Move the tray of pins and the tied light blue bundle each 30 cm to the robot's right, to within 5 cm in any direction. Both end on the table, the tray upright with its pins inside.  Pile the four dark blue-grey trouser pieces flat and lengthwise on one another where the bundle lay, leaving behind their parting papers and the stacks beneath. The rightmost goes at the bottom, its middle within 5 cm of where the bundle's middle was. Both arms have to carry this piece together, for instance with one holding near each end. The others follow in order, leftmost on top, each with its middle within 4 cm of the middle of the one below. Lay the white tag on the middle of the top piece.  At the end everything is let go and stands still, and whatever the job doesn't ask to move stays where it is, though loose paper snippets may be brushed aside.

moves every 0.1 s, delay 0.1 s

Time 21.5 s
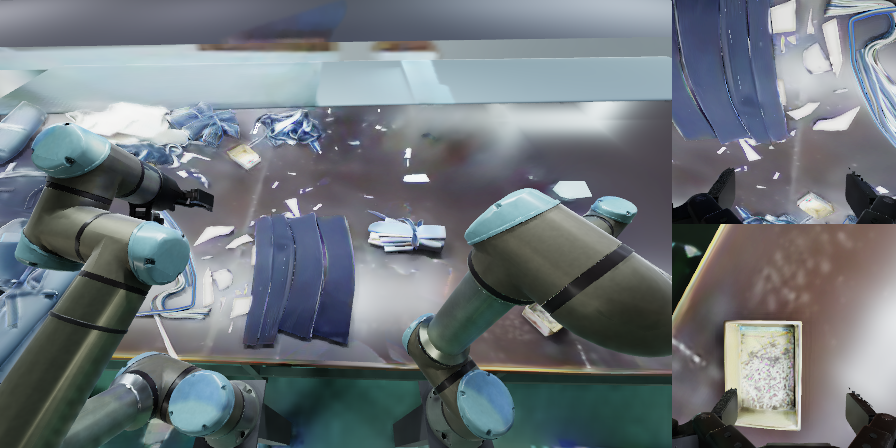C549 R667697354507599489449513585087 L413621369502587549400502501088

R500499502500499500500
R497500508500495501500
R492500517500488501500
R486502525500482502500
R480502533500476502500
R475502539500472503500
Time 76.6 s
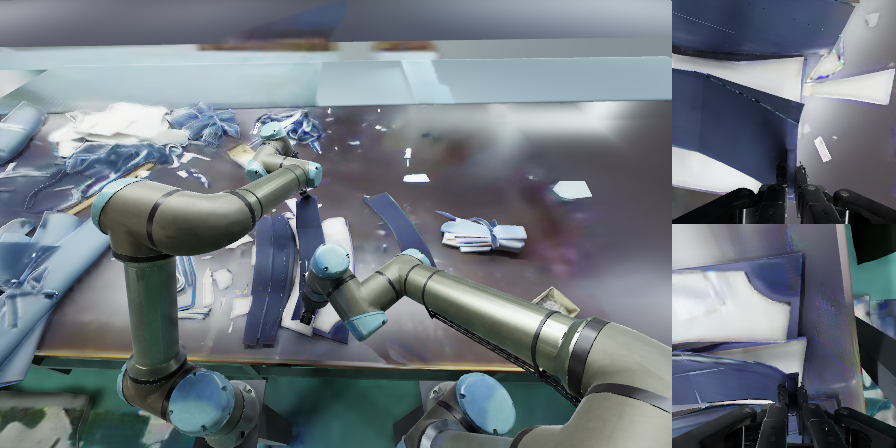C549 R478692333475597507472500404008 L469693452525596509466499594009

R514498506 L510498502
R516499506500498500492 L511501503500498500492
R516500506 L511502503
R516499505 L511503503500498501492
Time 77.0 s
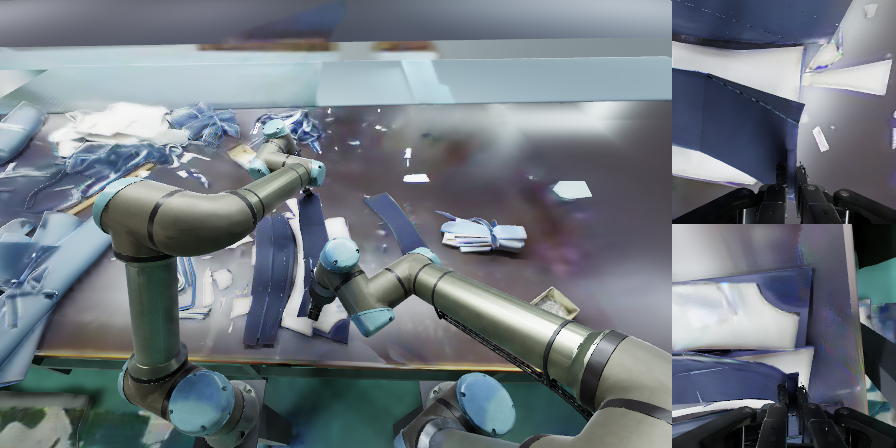C549 R483691335475597506474500403008 L473691453525596511465498594009

R516500505500499500492 L511502504
R516500505 L511503504500499500492
R514500505500498500492 L509503503500499500492
R514500505 L510503502
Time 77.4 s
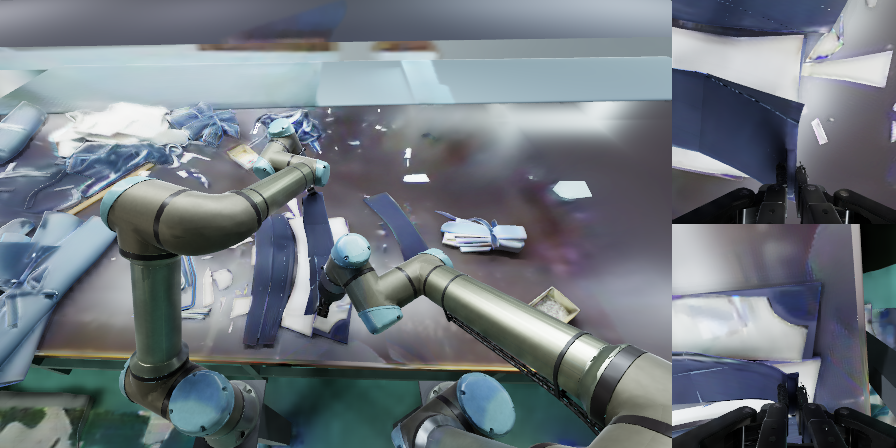C549 R489691337475597506475500403008 L476691454524596512463497593009

R515500505 L511503503501498500492
R516500505500499500492 L512503504
R516500505 L511504503
R516500505500498500492 L511504503500499501492
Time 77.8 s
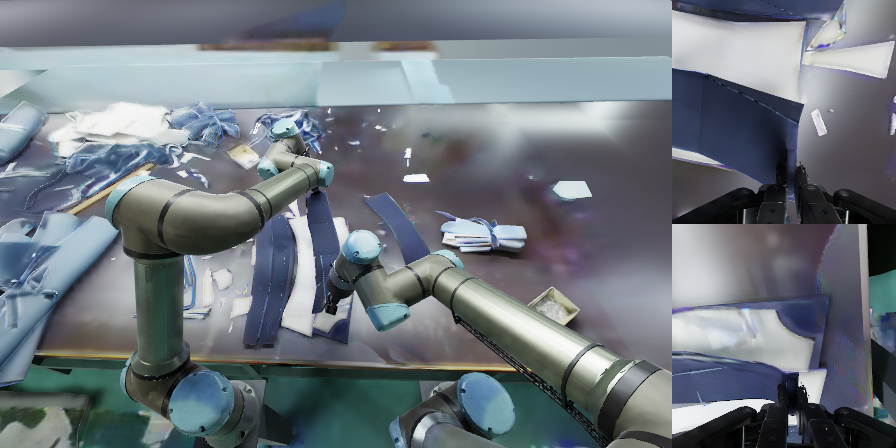C549 R494691339475597506477500403008 L480691456524596514461496592009

R517501505 L511504503
R517500505500498500492 L511503504500498501492
R515501505 L510503503
R514500505 L510504503
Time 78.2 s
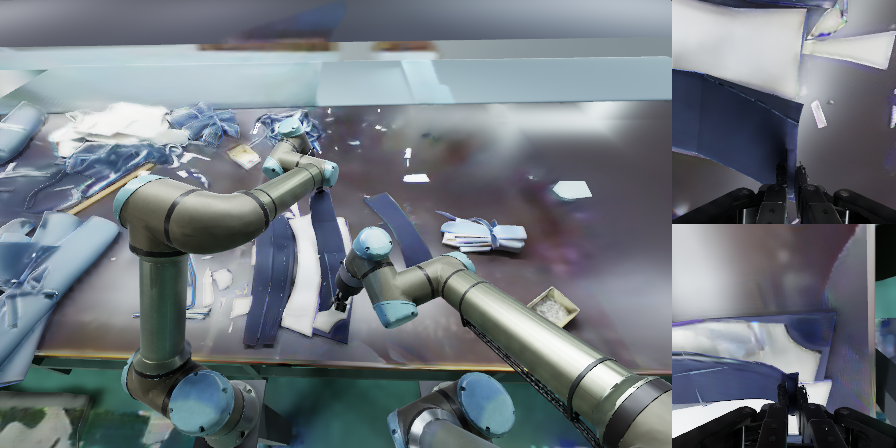C549 R500691340475597505479500402008 L483691457523596515460495592009

R515501505500499500492 L510504503500499500492
R516500505 L511504503
R516501505500498500492 L511503503501498500492
R516500505 L511504503
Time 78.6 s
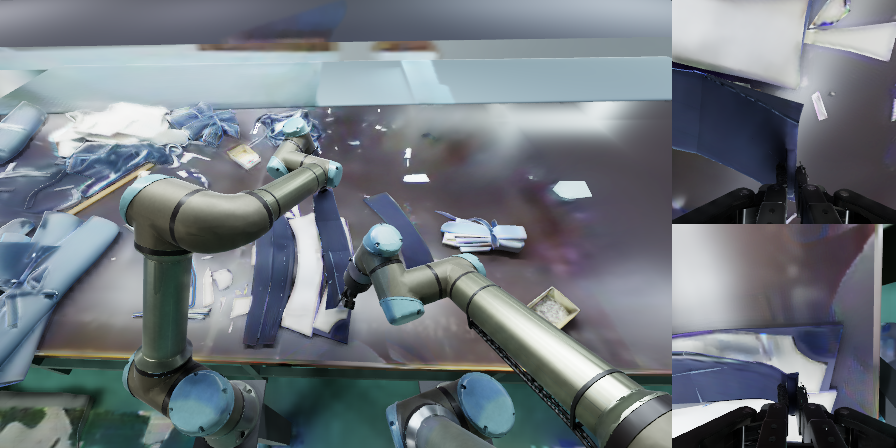C549 R505691342475597505480500402008 L486691459523596516459495591009

R517500505500498500492 L511503504
R517500505 L511504504500499500492
R514501505 L510504503
R514501505500499500492 L510504502500498501492
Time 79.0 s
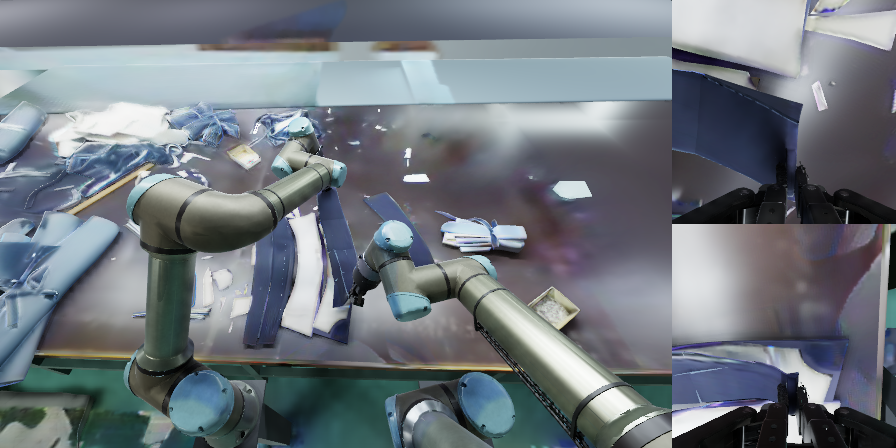C549 R511691344475597505482500402008 L490691460523596518457494590009

R515500505 L511503503
R517500505500498500492 L511504503500498501492
R516500505 L511504503
R516501505 L511504503
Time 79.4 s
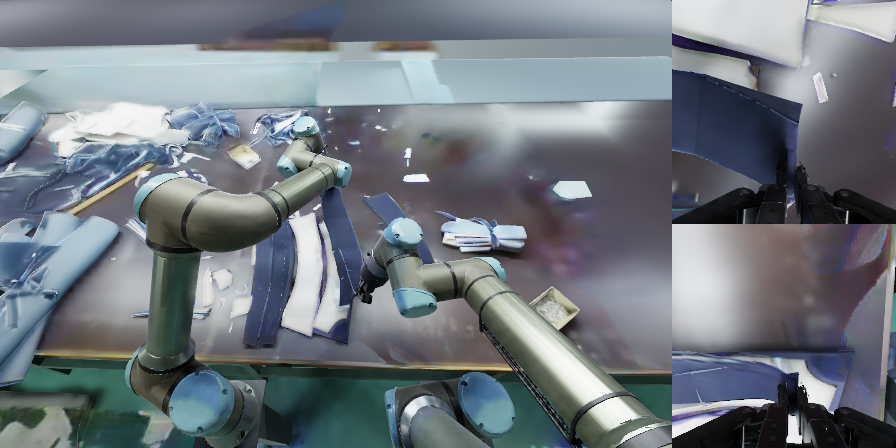C549 R516691346474597504484500401008 L493691462522596519455493589009

R516501505500499500492 L511503503500499500492
R516501505 L511504503
R515500505500498500492 L510504503500498500492
R515500505 L510504503
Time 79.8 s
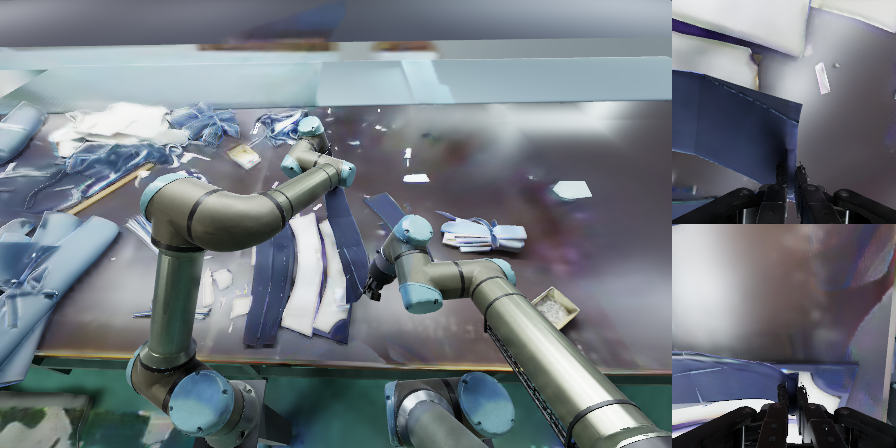C549 R521691347474597504485500401008 L497691463522596520454492589009

R515500505500498500492 L510504502500498501492
R516500506 L511503503
R516500506 L511504503501499501492
R516500506500499500492 L511504503501499500492
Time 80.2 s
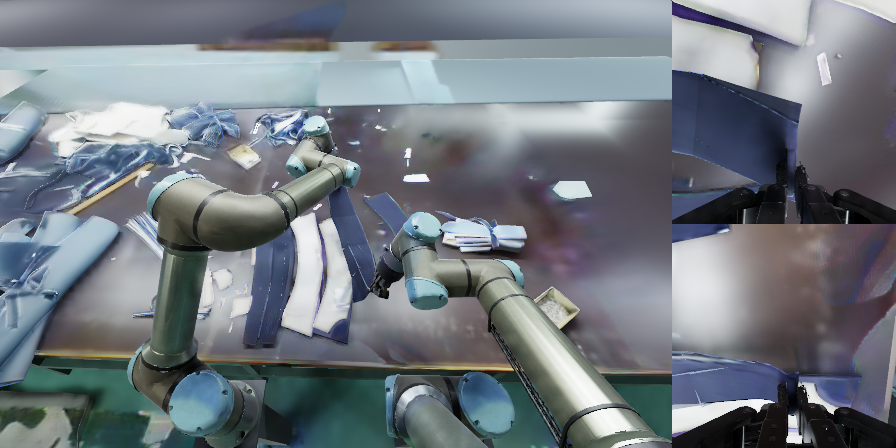C549 R527691349474597503487500401008 L501691465521596521453491588009

R516500506 L512504503
R516499506500498500492 L511505503500498500492
R515499505 L510504503
R515499505 L510504502
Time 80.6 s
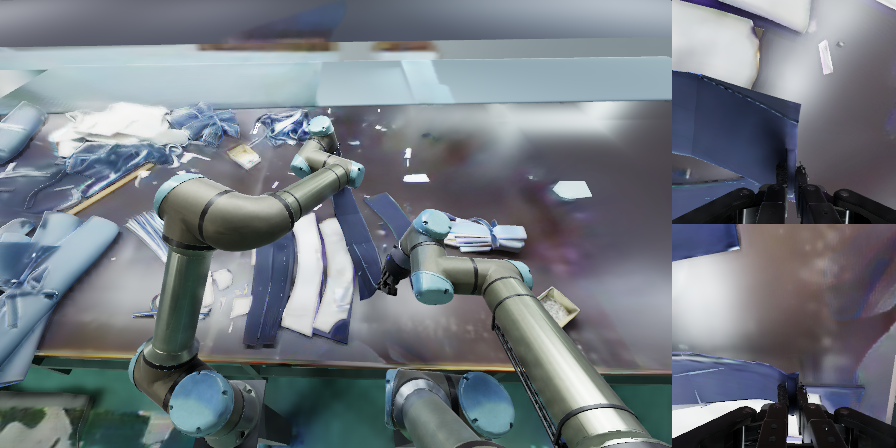C549 R532691351474597503489500401008 L504691466521595522451490587009

R515500506500499500492 L511503503500499501492
R516500506 L511504503
R516500506500498500492 L511505503500498501492
R516500506 L511505503
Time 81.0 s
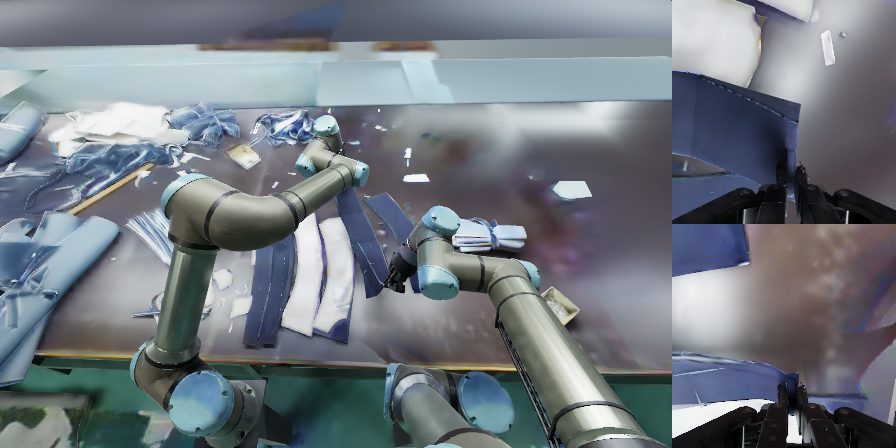C549 R538691353474597502490500400008 L508691467520595523450489586009

R516500506500498500492 L511504502500498500492
R517500506 L511504503
R515500505500498500492 L510504502
R515500506 L510504503500499501492
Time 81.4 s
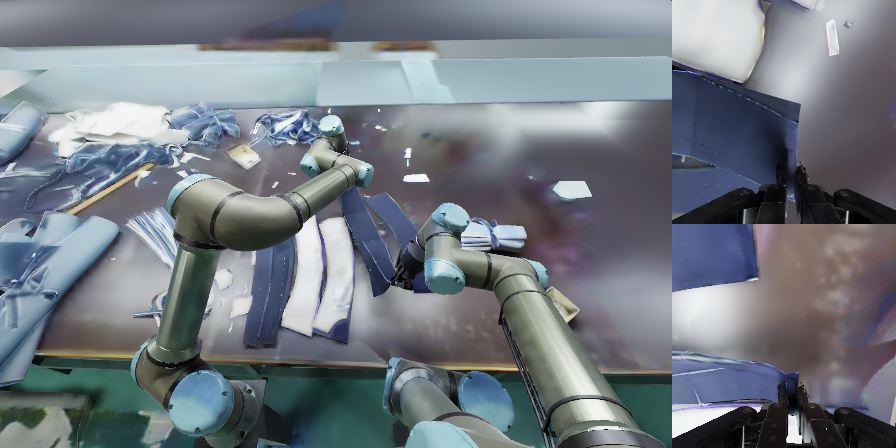C549 R543691355474596502492500400008 L511691469519595524448489585009

R515500505 L510504502
R517500506500499500492 L511504503501498501492
R517500506 L511504503
R517500506500498500492 L511504503
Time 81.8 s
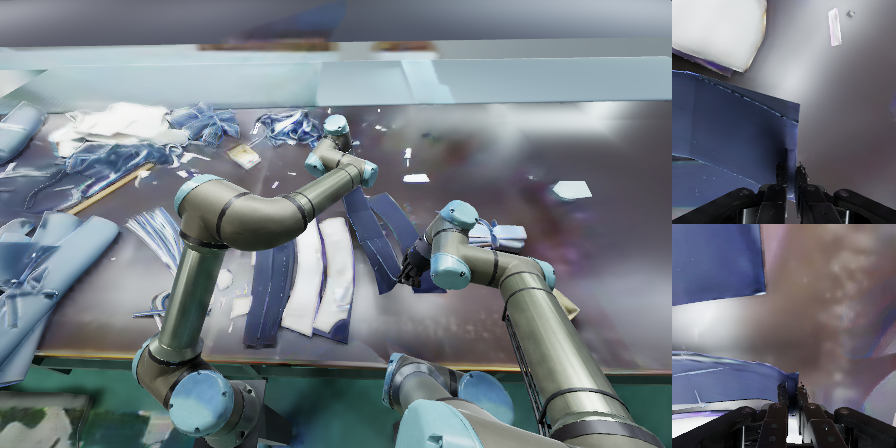C549 R548691357474596501494500400008 L515691470518595526447488584009

R517500506 L512505503500499500492
R517501505500498499492 L511505502
R515501505 L510505502500498500492
R515500505 L510504502
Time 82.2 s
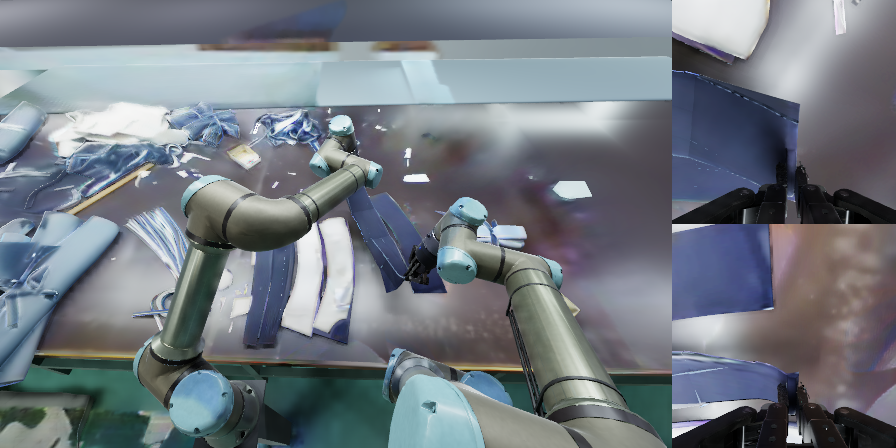C549 R554691359474597501496500400008 L518691471518595527446487583009

R516500506500499500492 L511504502500498501492
R517500506 L511504502
R517501506500498500492 L511504503
R517500505 L511505503500499500492
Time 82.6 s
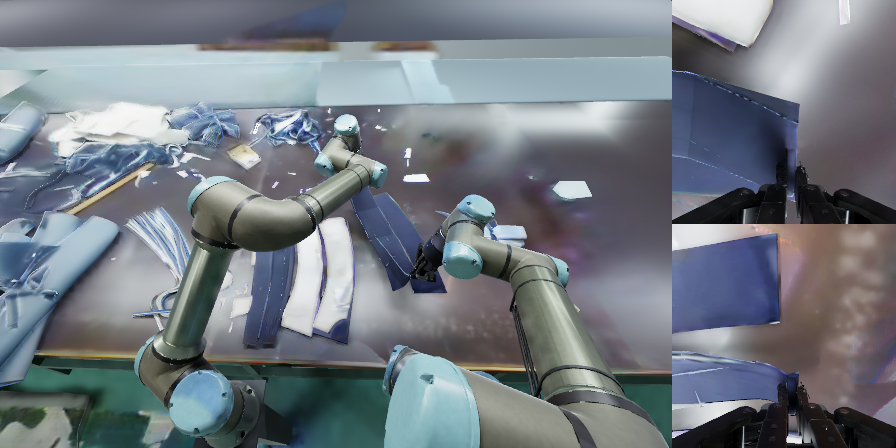C549 R559691361474597501497500400008 L522691473517595528444486582008

R517500505 L511505503
R517500505500499500492 L511505502501498501492
R515500505 L510504502
R515501505500498500492 L511505502
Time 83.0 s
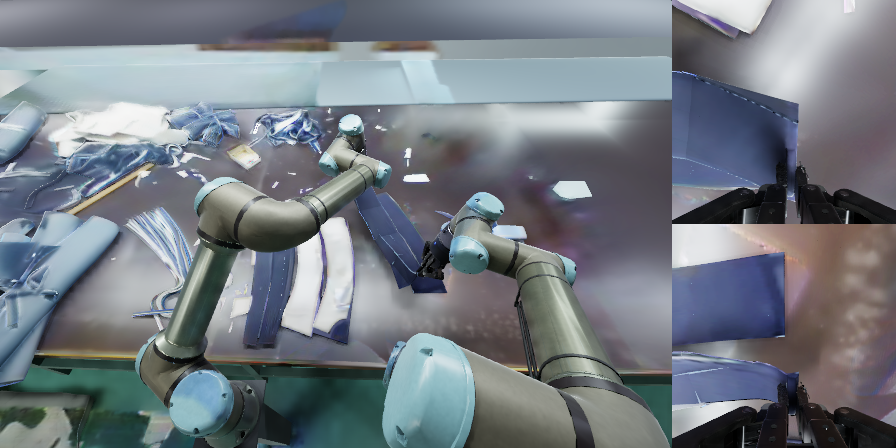C549 R565691363474597500499500400008 L525691474517594529443485581008

R515502505 L511506503500499500492
R517503505 L512507503
R517503505500499500492 L511507503500498501492
R517503506 L512506503
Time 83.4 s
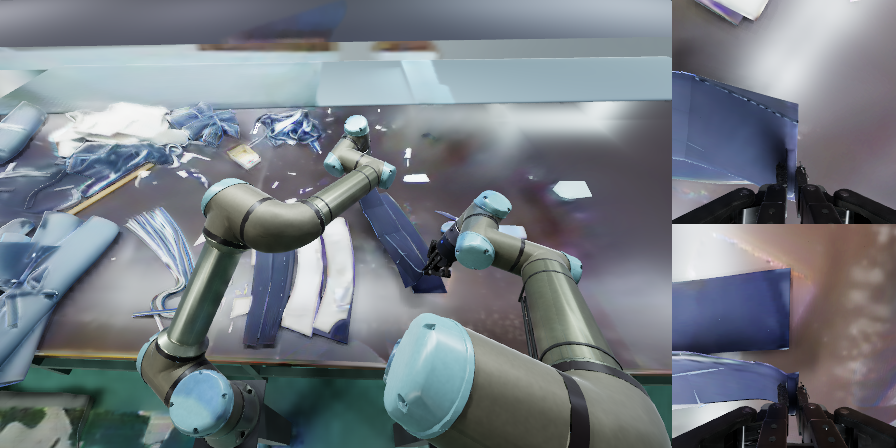C549 R570692364474596500500500400008 L529691475516594530442484580008

R517503506500498500492 L512507503
R517502506 L512507503500499500492
R514502504 L509507502
R512505502 L509510502
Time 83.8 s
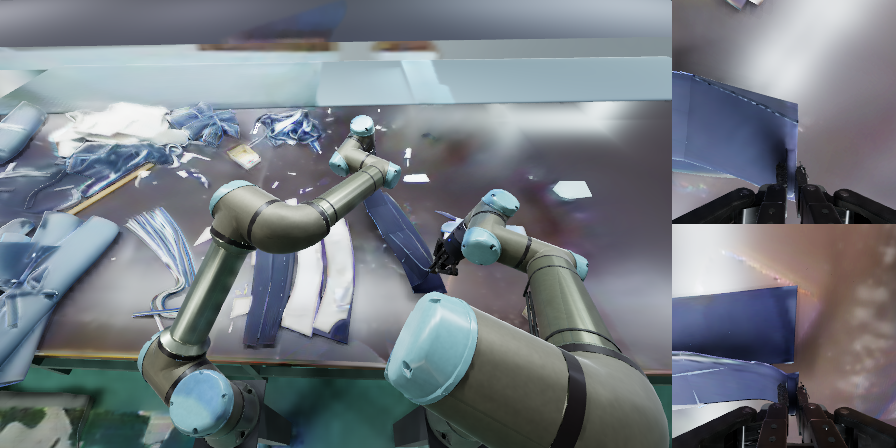C549 R576693366474596499502500400008 L533692477515594531441484579008

R512509501 L510513503501500501492
R513511501 L511515505
R513512501 L511515505
R513512501 L511515505
